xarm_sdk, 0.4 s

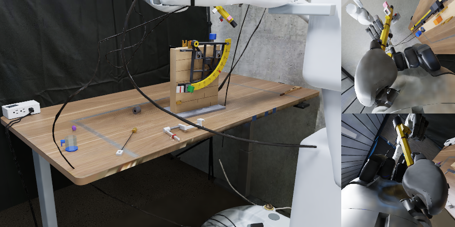R 417 64 498, 70 68 24, 72 -68 -17, 17, tips -78 -150 221, -77 -178 223, -38 -138 130, -17 -140 127, 0 -149 119. L 466 102 528, -76 -53 -37, 63 -74 -23, 36, tips -58 148 219, -58 194 221, -22 149 125, -2 151 121, 15 158 110. Camera -520 1135 496, 69 -64 -32, -68 -73 0
right.set_servo_cartesian([417.4, 64.4, 498.0, -35.9, -72.8, -98.7])
right.set_gripper_position(155)
right.move_thumb(-77.6, -149.9, 221.1)
right.move_index(-76.6, -177.6, 223.3)
right.move_middle(-38.4, -137.5, 129.8)
right.move_ring(-16.9, -139.7, 127.3)
right.move_little(0.0, -149.0, 118.5)
left.set_servo_cartesian([466.3, 102.1, 528.0, -147.6, 64.0, 70.2])
left.set_gripper_position(321)
left.move_thumb(-57.5, 147.5, 219.5)
left.move_index(-57.6, 193.7, 220.5)
left.move_middle(-22.2, 148.7, 125.2)
left.move_ring(-1.8, 150.8, 121.5)
left.move_little(14.9, 158.3, 110.5)

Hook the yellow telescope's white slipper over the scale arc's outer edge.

right.set_servo_cartesian([418.6, 64.3, 499.4, -35.8, -72.7, -99.1])
right.set_gripper_position(0)
right.move_thumb(-78.1, -149.2, 221.3)
right.move_index(-76.5, -177.3, 223.2)
left.set_servo_cartesian([465.6, 101.4, 530.9, -148.0, 64.1, 70.1])
left.set_gripper_position(346)
left.move_thumb(-57.1, 148.4, 219.3)
left.move_index(-57.3, 192.9, 220.4)
left.move_little(14.9, 158.4, 110.4)
